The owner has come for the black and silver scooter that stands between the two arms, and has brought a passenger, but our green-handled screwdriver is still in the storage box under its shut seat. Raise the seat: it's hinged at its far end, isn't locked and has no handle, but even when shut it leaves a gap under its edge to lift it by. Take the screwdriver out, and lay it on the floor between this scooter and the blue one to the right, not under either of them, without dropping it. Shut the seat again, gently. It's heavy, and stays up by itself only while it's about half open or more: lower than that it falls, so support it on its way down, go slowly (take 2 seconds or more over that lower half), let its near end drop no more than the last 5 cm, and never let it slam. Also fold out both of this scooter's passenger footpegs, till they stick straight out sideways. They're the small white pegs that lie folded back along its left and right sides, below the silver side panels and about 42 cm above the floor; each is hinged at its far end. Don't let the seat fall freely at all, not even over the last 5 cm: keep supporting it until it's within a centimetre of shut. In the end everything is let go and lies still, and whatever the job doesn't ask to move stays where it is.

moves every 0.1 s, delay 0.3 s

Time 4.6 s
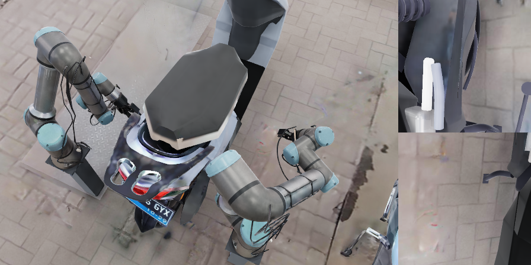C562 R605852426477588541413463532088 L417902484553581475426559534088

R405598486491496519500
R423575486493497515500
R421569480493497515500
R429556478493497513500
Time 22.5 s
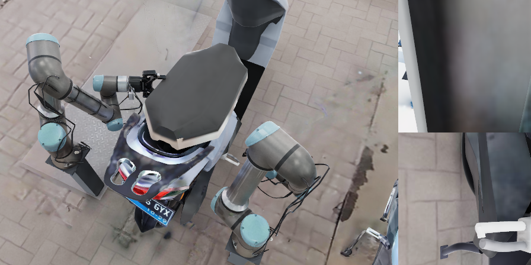C562 R568901421447581525427441534088 L468816479599513507489597477088

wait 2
R499494500499500499471 L499500500500500500460
R499488500499500499471 L499500500500500500460
R498482500498500498471 L499500500500500500460
R498478500498500497490
R498476500498500496487 L499501500500500501460
R498475500498500496500 L500501500500500501460
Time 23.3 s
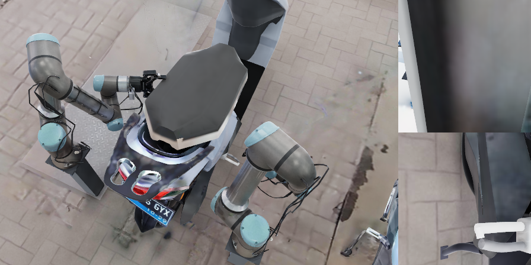C562 R567900421447581525426442534079 L468816479599513507489597477081

R498475500498500496500 L500501500500500501460
R498475500498500496500 L500501500500500500460
R497475499498500496500 L500499501499500501490
R497475499498500496500 L501497501
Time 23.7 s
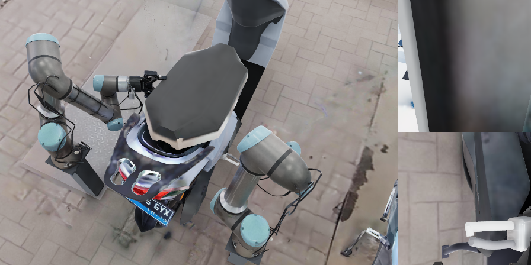C562 R567894421450583523425445536058 L468815479599513507489597477072

R497475499498500496500 L501495502498500501490
R498475499498500496500 L501493503497500501490
R498475500498500496500 L502488505496500502490
R498474500498500496500 L503483507495500502490
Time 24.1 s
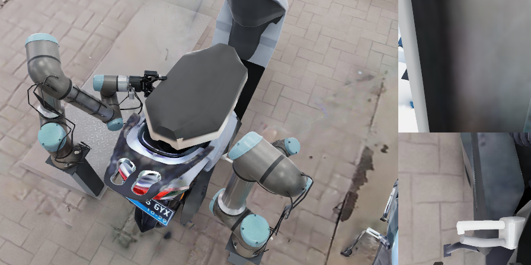C562 R566889421452585522423447536058 L468815479599513507489597476072

R498474500498500496500 L504478509494500502490
R498474500498500496500 L505475510494499502490
R497474499498500496500 L505473511493499502490
R497475499498500496500 L506473512493499502490
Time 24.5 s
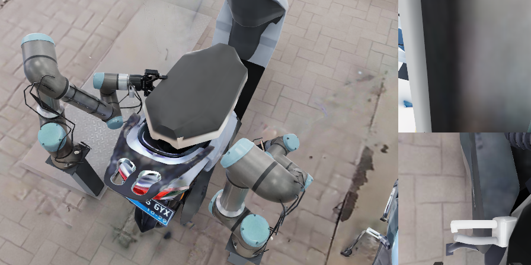C562 R566883421455587521421450537058 L468814479599516506486595473073

R497475499498500496500 L506473512493499502490
R498475499498500496500 L506473513493499503490
R498475499498500496500 L507473513493499503490
R498474500498500496500 L507473514493500503490
